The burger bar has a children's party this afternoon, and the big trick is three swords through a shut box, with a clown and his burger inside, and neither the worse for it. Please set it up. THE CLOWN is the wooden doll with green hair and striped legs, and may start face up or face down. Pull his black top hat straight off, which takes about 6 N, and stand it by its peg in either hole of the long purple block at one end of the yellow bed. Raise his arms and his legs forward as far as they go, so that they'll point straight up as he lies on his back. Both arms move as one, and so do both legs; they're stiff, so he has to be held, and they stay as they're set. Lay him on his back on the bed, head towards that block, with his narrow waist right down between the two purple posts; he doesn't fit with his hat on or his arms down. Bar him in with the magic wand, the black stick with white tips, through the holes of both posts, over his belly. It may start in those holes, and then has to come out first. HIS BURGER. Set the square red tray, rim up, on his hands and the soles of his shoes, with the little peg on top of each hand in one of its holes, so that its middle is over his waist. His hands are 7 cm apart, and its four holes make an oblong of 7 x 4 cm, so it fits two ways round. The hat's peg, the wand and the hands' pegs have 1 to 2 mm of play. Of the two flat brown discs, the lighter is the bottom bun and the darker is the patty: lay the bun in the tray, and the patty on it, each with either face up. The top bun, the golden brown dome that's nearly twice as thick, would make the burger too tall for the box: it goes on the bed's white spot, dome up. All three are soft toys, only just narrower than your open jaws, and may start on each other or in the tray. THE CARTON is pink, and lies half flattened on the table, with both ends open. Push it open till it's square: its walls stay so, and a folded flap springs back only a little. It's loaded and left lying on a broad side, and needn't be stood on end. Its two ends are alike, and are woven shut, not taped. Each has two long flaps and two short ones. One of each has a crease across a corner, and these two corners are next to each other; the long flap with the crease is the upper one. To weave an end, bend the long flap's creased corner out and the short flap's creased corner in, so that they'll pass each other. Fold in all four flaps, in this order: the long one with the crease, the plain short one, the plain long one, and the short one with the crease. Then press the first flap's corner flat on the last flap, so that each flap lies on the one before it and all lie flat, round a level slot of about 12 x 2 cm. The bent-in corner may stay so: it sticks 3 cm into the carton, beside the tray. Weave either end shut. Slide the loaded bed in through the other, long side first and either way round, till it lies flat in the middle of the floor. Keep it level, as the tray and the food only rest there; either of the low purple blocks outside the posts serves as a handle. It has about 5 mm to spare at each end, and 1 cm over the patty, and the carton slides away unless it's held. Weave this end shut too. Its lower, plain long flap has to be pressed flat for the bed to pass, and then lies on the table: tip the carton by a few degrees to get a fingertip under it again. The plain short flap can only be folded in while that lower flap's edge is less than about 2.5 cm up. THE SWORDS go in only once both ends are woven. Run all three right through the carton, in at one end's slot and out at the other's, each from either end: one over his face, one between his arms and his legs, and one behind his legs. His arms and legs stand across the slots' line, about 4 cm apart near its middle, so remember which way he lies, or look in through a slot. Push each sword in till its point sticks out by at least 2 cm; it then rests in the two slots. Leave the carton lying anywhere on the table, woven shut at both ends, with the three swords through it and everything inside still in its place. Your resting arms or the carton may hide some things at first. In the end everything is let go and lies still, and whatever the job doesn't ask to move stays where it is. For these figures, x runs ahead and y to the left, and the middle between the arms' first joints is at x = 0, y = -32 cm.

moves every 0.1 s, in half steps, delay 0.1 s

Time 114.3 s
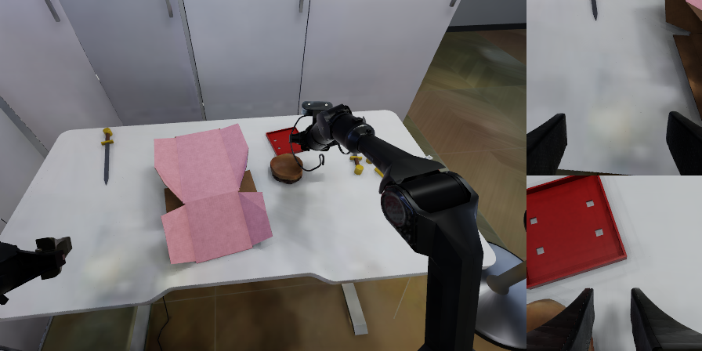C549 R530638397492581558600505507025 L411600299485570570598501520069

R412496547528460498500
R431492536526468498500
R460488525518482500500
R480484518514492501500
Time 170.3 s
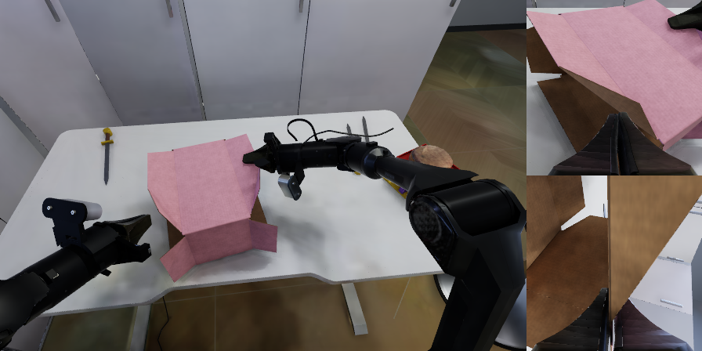C549 R488615359406529519469406490003 L445608314532551580595481474000

L470596477447492483500
L482574476455494482500
L498546480471500486500
L509526483483506491500
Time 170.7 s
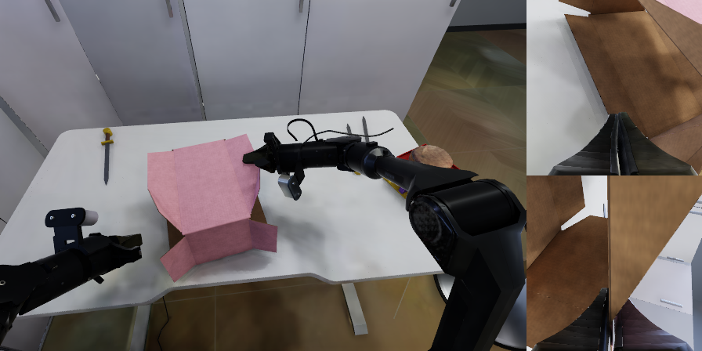C549 R488615359406529519469406490003 L437621313529567569595470490000

L515516485488508495500
L519512488490510495500
L519512490490510495500
L517512489490510495500
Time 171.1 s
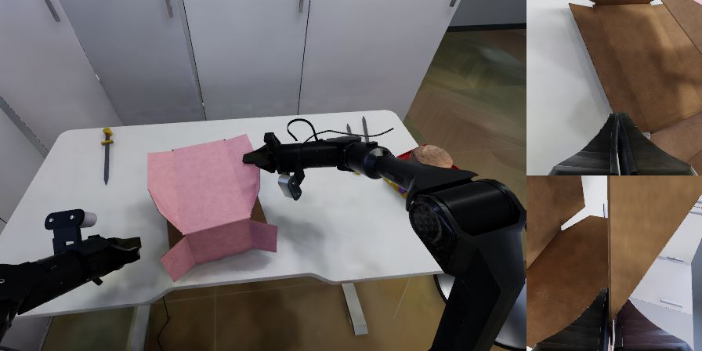C549 R488615359406529519469406490003 L437623312529568567594468492000

L515508491494508496500
L510504495496506498500
L504500498
hold
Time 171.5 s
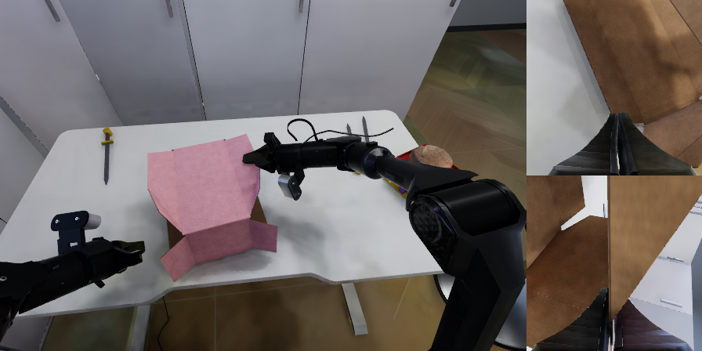C549 R488615359406529519469406490003 L439624311533570563593466490000

hold
hold
hold
hold
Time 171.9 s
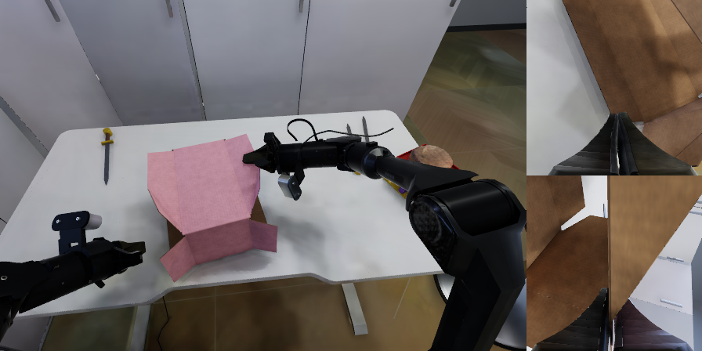C549 R488615359406529519469406490003 L439624311533570563593466489000

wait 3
L494482481
L485466463500502500500
L517480441498516500500
L556504427498532502500
L585528425498540502500
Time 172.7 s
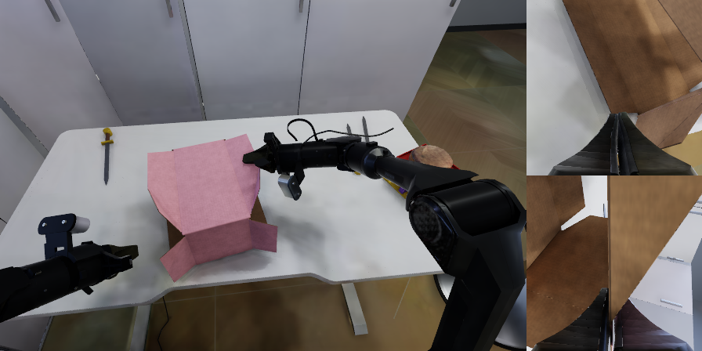C549 R488615359406529519469406490003 L441621304538570561592464484000

L592542428498540502500
L569550468498526502500
L541554512502510502500
L498536542
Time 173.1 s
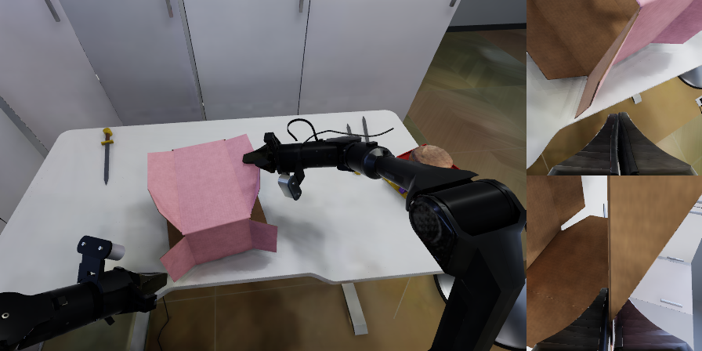C549 R488615359406529519469406490003 L455627296549571551587465465000

L472518552504494502500
L464492549
L470474546
L482464545
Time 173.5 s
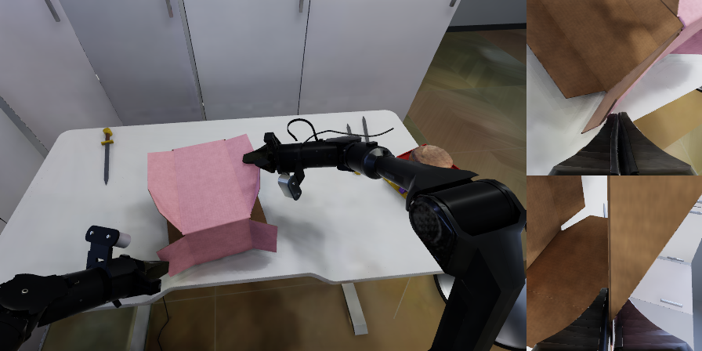C549 R488615359406529520469406490003 L451629304547571553588466467000

L488462543
L496480550
L501498554
L508512547
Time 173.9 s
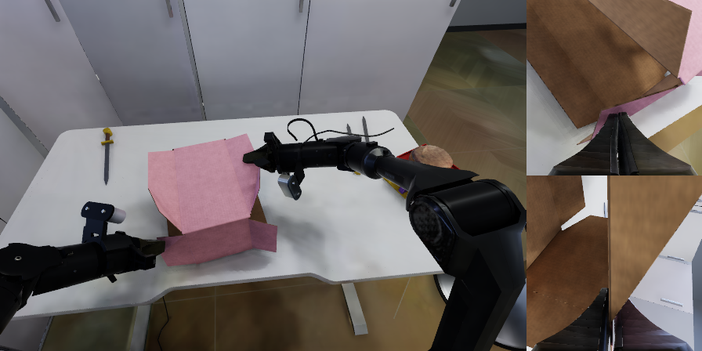C549 R488615359406529520469406490003 L450624312548571552587466466000

L513514541
L508510527
L503506514
L492482505507502509500
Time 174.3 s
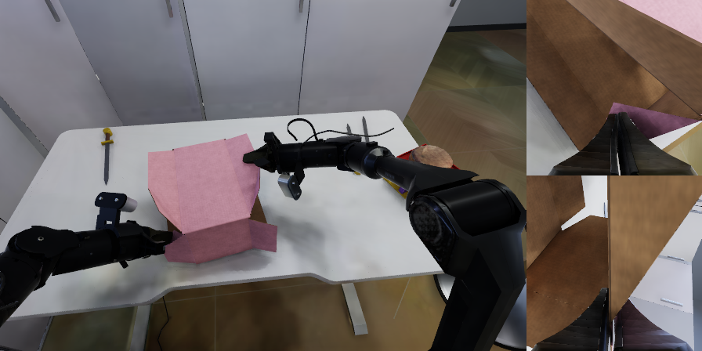C549 R488615359406529520469406490003 L451626317548571551588465467000

L482460500513506517500
L480432496523510532500
L485418489530514543500
L495424494529512543500
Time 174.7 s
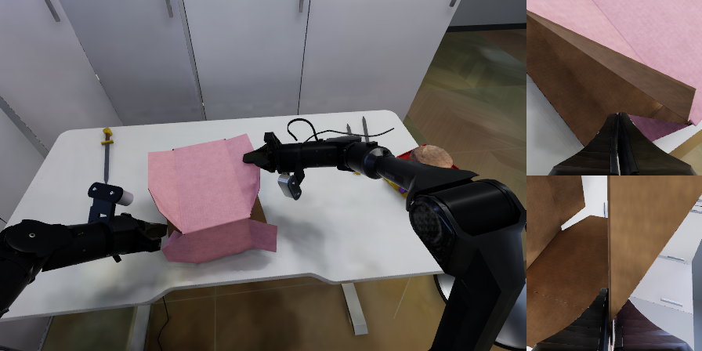C549 R488615359406529520469406490003 L449619318542571556589478460000

L502434498525510536500
L517456517516504523500
L527470532511500511500
L529482537508496503500
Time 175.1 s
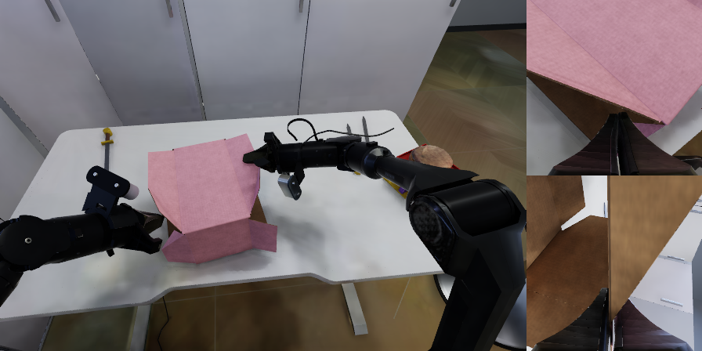C549 R488615359406529520469406490003 L452609318534572561587500452000

L527488538506496501500
L516492529506496501500
L506490521506496499500
L496484506508496499500
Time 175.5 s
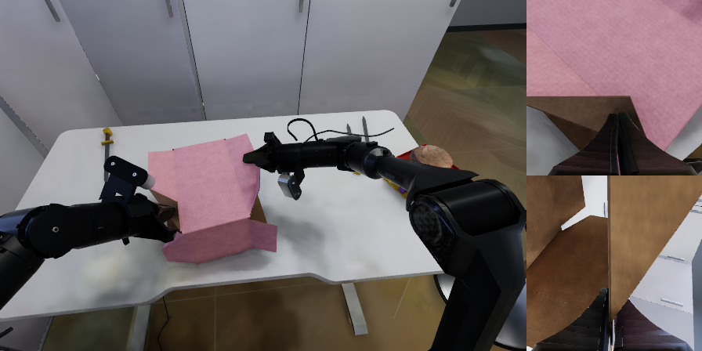C549 R488615359406529520469406490003 L455609322533573560588500452000

L488478497506496499500
L488480497506496499500
L492484497
L496488498
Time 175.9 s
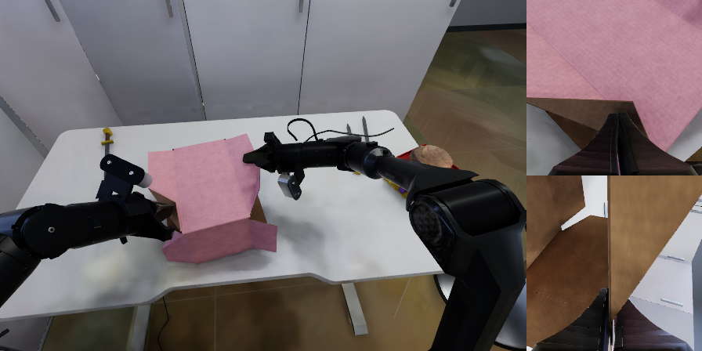C549 R488615359406529520469406490003 L454608321533572561588500453000

L498490498
L500490498
L500494498
hold
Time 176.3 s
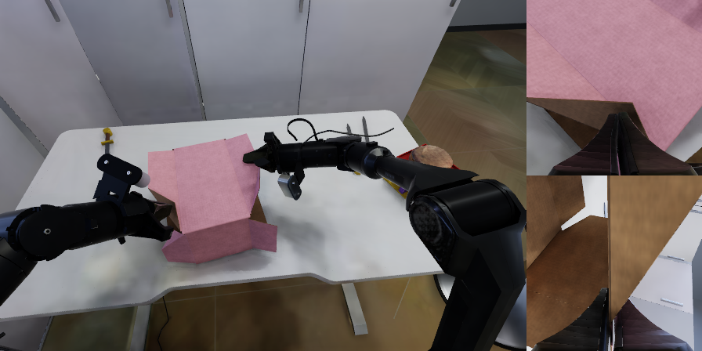C549 R488615359406529520469406490003 L454607321533571562588500453000

hold
hold
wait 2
L479488510493490489500
L458476519484482479500
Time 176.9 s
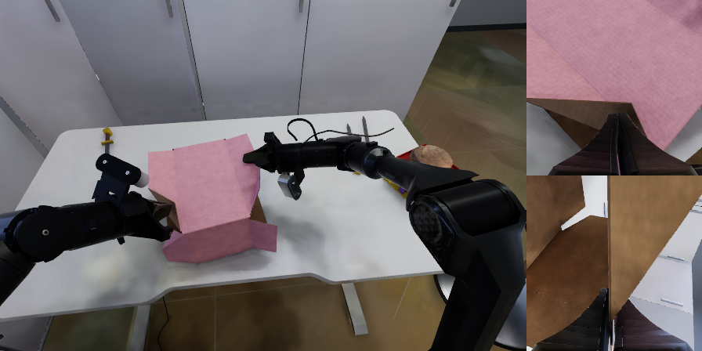C549 R488615359406529520469406490003 L453606321532571563589499455000

L451472532475474466500
L455480538468472457500
L466494543466468453500
L474502546464468451500
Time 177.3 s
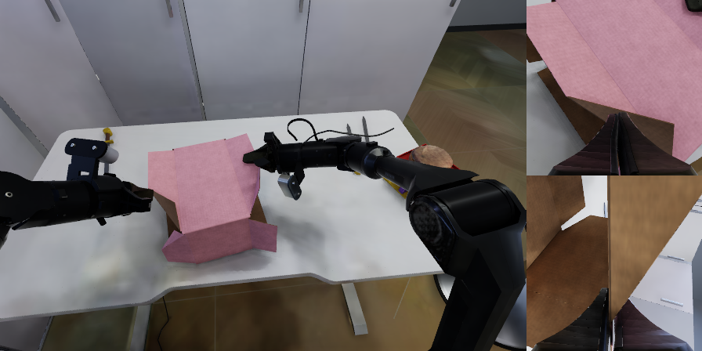C549 R488615359406529520469406490003 L445602327535572560593479471000

L485514553464466451500
L495522556462464449500
L503536554466466453500
L512546551470470457500
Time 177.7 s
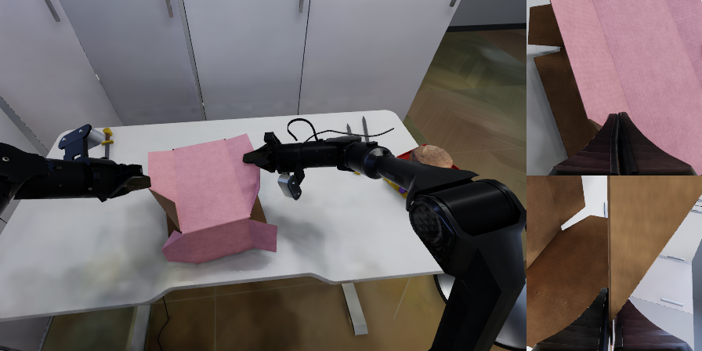C549 R488615359406529520469406490003 L442605337543572554586449499000

L505554533480482472500
L492558519491490487500
L493564507496498496500
L496568504
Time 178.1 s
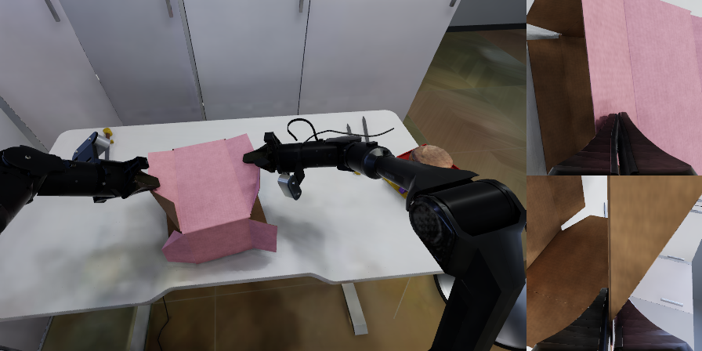C549 R488615359406529520469406490003 L442613341547571552579440511000

L507572507
L517572507
L531562511
L541554510
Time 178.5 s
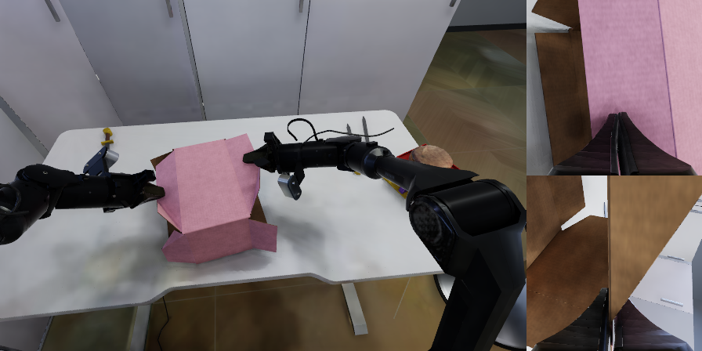C549 R488615359406529520469406490003 L443623342547571552579439511000

L542540508
L542532506
L530524501
L520518498
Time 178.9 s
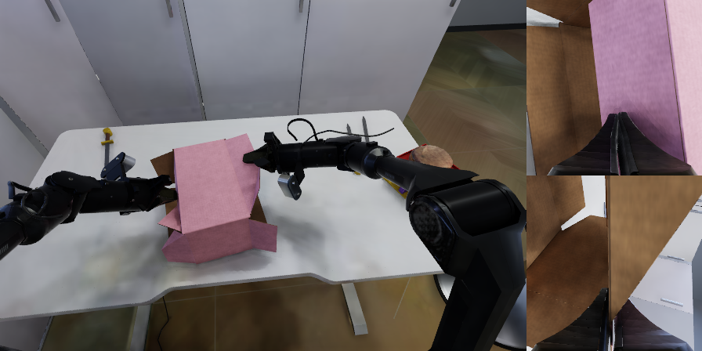C549 R488615359406529520469406490003 L448626344546571553579440511000

L490510503500504502500
L465504509501506506500
L441492533509510515500
L425478554514512521500
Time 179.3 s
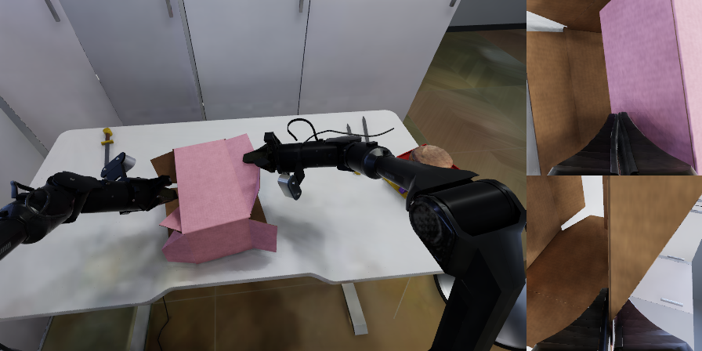C549 R488615359406529520469406490003 L444626346544571555581442509000

L420470565516514527500
L418470567516516529500
L425482574516516529500
L431494578516516527500
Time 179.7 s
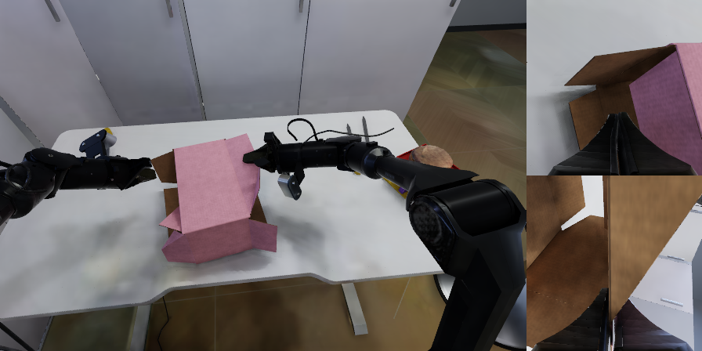C549 R488615359406529520469406490003 L430620359536571561589455499000

L462514575512514521500
L488528567507512517500
L525526542503508510500
L546516522501504506500
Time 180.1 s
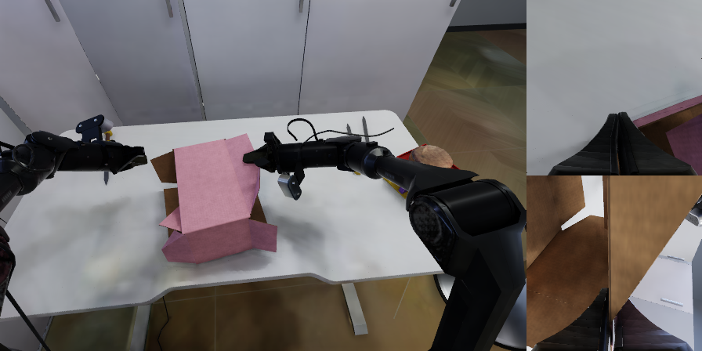C549 R488615359406529520469406490003 L425622368533570563593463493000

L551508488
L543508464
R496502496 L556508451
R496500498 L566508451498506498500
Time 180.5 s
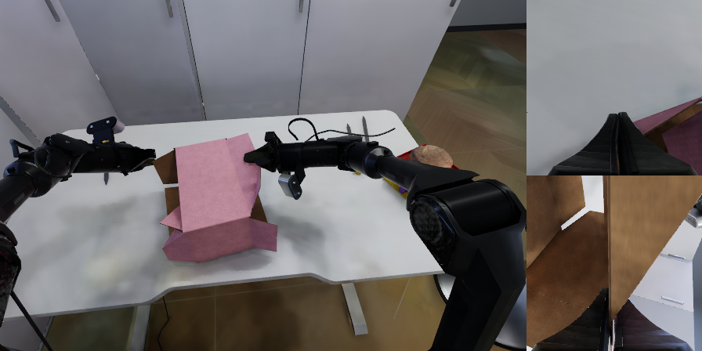C549 R488615360407529521468406490003 L430623367530571564594467493000

R496500496 L571508462498506498500
R496500496 L569506472
R496500496 L556506481
R496500498 L546508484
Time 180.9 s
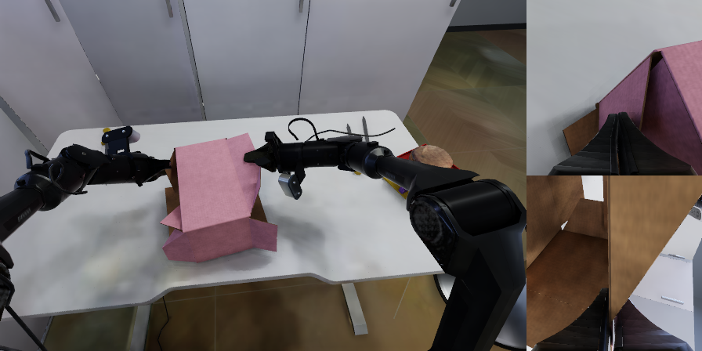C549 R488615360407529521468406490003 L441624361532571563594466491000

R496500496 L529508488
R498500498 L521508490
R498500498 L505508488
L495508486
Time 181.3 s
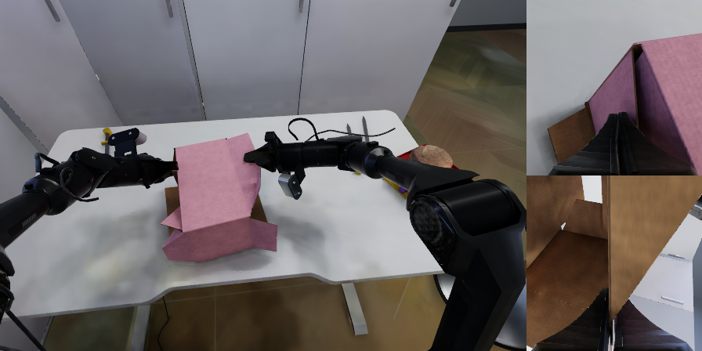C549 R488615360407529521468406490003 L443625361531570564594466492000

L495506488
L499502490
L501500494
L501500494
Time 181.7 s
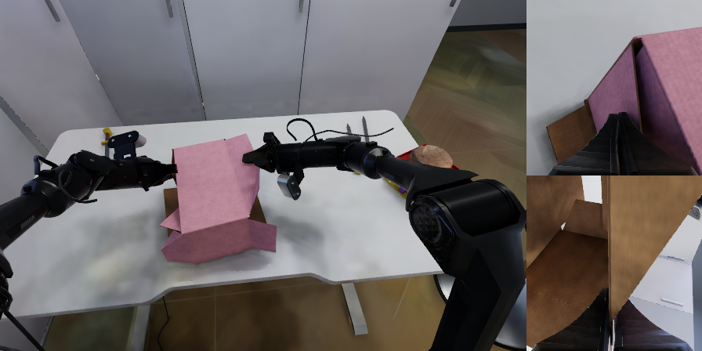C549 R488615359406529520468406490003 L442626360531571563594466491000

L500500496
L500500496
hold
hold
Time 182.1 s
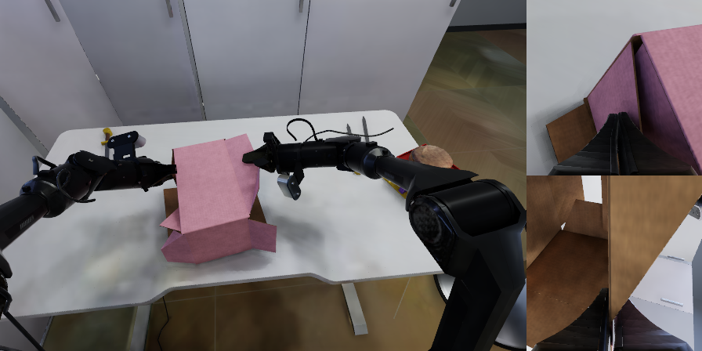C549 R488615359406529520468406490003 L442626359532571563593466491000

hold
hold
hold
L493514485491494489500
L485530469480490478500
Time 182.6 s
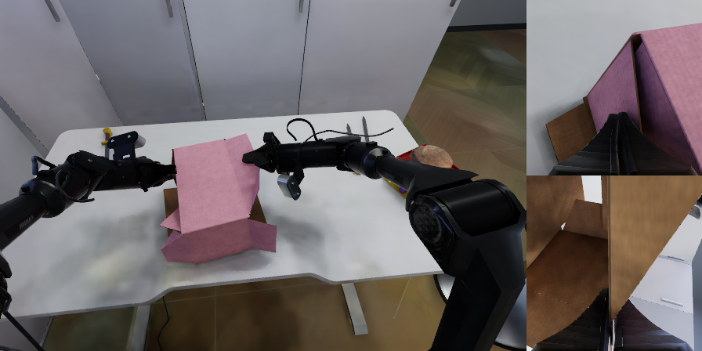C549 R488615359406529520468406490003 L442626359533571562593465491000

L476548452469486467500
L473558443461482459500
L471566439456480454500
L471572437454480452500
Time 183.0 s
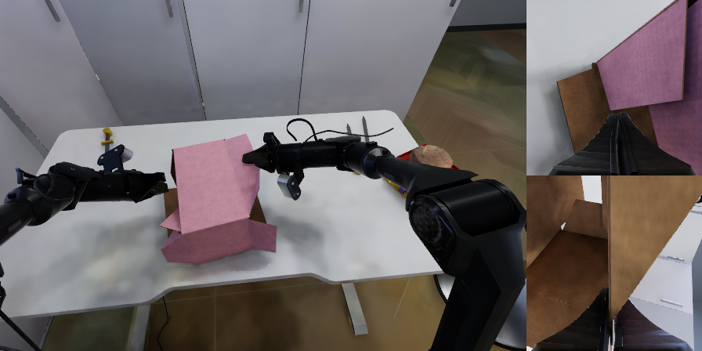C549 R488615359406529520469406490003 L438632351541574554586449504000

L475576438454480454500
L481576440456480454500
L494570453463484463500
L505562466472486470500
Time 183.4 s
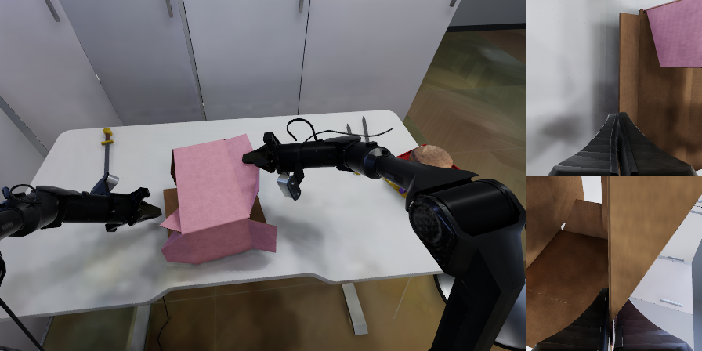C549 R488615359406529520469406490003 L433644342554573541570434527000

L507540483483492483500
L505522492491496491500
L516510499
L528508504
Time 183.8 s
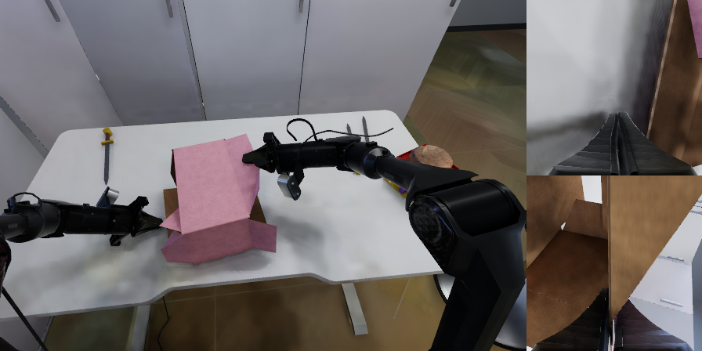C549 R488615359406529520469406490003 L434649339559571538562430536000

L536502507
L537494509
L533480515
L533464519
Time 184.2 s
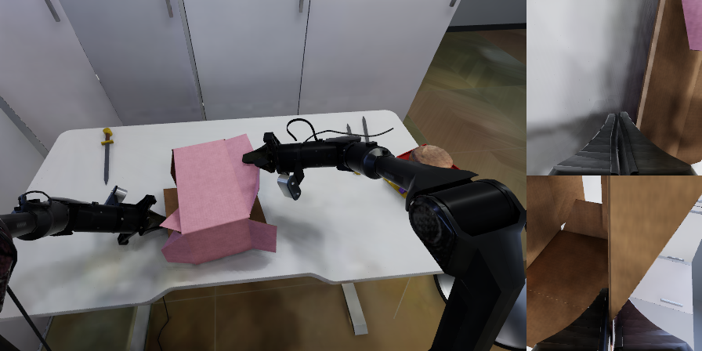C549 R488615359406529520469406490003 L439648339560571537561430536000

L540462521
L544466520
L543476518
L537484517
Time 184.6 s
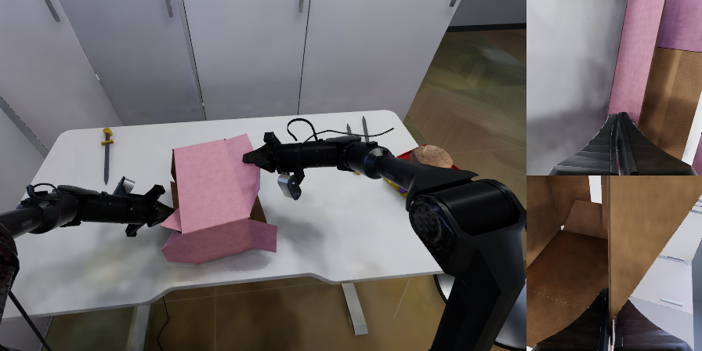C549 R488615359406529520469406490003 L445643342560571537560430538000

L523492512
L515494507
R496500498 L502494502
R496500498 L492494497
